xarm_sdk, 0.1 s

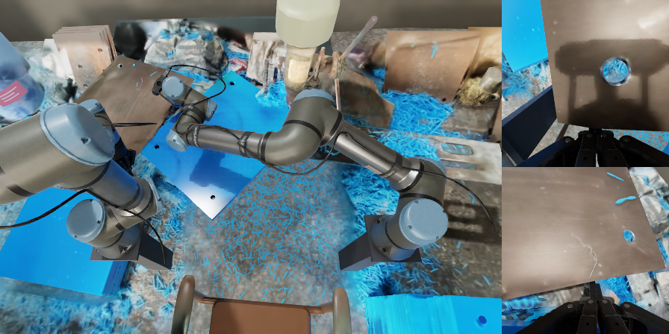R 584 323 24, 51 20 -84, 77 -53 35, 1. L 243 484 9, -27 -7 -96, 87 -44 -21, 1. Camera -228 -15 1005, 45 2 -89, 1 -100 -2
right.set_servo_cartesian([584.3, 322.8, 23.8, 157.3, -25.2, 65.3])
right.set_gripper_position(5)
left.set_servo_cartesian([242.8, 484.4, 8.5, -167.8, 10.5, 65.4])
left.set_gripper_position(6)

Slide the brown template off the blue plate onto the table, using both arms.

right.set_servo_cartesian([579.3, 324.6, 22.7, 158.4, -25.0, 64.0])
right.set_gripper_position(0)
left.set_servo_cartesian([241.2, 492.6, 8.3, -167.8, 11.7, 64.4])
left.set_gripper_position(0)
